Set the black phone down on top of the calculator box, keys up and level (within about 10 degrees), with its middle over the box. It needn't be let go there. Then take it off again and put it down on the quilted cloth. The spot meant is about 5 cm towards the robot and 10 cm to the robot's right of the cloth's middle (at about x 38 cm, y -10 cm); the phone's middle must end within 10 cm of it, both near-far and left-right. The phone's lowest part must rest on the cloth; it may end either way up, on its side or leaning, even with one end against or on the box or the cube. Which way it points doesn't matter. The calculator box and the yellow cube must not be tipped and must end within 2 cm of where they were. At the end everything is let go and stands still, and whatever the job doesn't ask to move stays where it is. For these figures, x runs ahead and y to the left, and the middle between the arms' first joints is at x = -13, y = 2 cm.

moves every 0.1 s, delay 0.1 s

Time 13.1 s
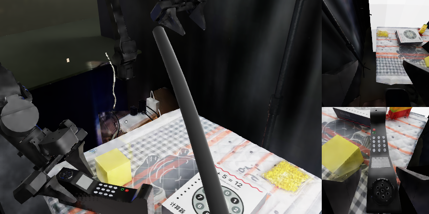C530 R460612356567571480472500404067 L525557451550566444427498432086

R491458503500500500519
R491459503500500500519
R494469503500500500509
R496478502
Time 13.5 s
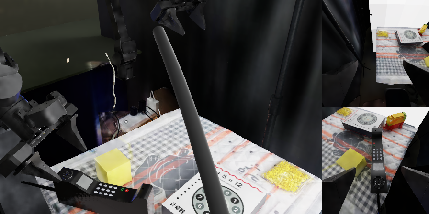C530 R457596357568571480472500404087 L525557451550566444427498432086

R498489500
R499497501
hold
hold
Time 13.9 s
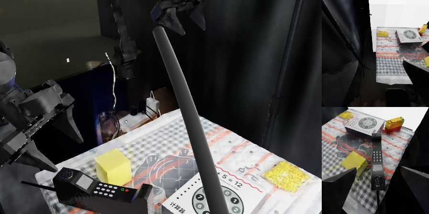C530 R456592357568571480472500404086 L525557451550566444427498432086

hold
hold
hold
hold
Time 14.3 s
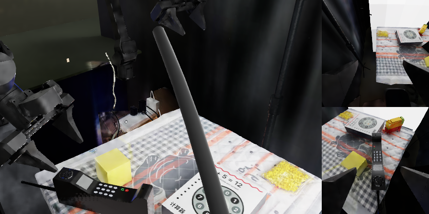C530 R456592357568571480472500404086 L525557451550566444427498432086

hold
hold
hold
hold
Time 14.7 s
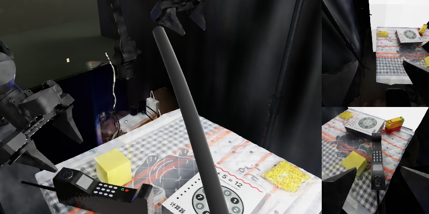C530 R456592357568571480472500404086 L525557451550566444427498432086

hold
hold
hold
hold
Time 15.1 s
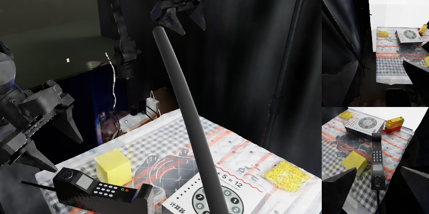C530 R456592357568571480472500404086 L525557451550566444427498432086

done
